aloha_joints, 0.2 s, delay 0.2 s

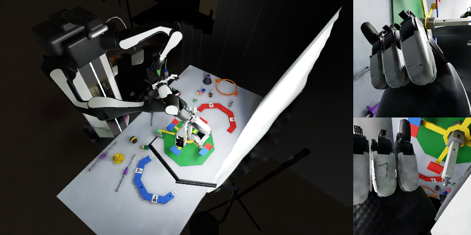R joints 6 -113 118 -11 -51 -97, 593 23 210, -16 -33 -93, -65 -67 35, 95, tips 35 127 69, 35 6 77, 23 74 8, 39 72 -5, 53 72 -17. L joints 85 -60 33 -29 -83 149, 282 287 42, 28 24 -93, 81 -58 9, 56, tips 28 -113 74, 30 -32 77, 20 -74 9, 32 -73 -5, 47 -73 -20. Camera 792 -290 1024, -36 40 -84, 74 67 0
[1.492, -1.055, 0.576, -0.510, -1.457, 2.605, 0.59, 0.028, -0.113, 0.074, 0.030, -0.032, 0.077, 0.020, -0.074, 0.009, 0.032, -0.073, -0.005, 0.047, -0.073, -0.020, 0.105, -1.967, 2.064, -0.197, -0.894, -1.685, 1.00, 0.035, 0.127, 0.069, 0.035, 0.006, 0.077, 0.023, 0.074, 0.008, 0.039, 0.072, -0.005, 0.053, 0.072, -0.017]

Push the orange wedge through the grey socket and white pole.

[1.485, -0.979, 0.572, -0.490, -1.370, 2.465, 0.57, 0.028, -0.113, 0.074, 0.030, -0.032, 0.077, 0.020, -0.074, 0.009, 0.032, -0.073, -0.005, 0.047, -0.073, -0.020, 0.105, -1.967, 2.064, -0.197, -0.894, -1.685, 1.00, 0.035, 0.127, 0.069, 0.035, 0.006, 0.077, 0.023, 0.074, 0.008, 0.039, 0.072, -0.005, 0.053, 0.072, -0.017]
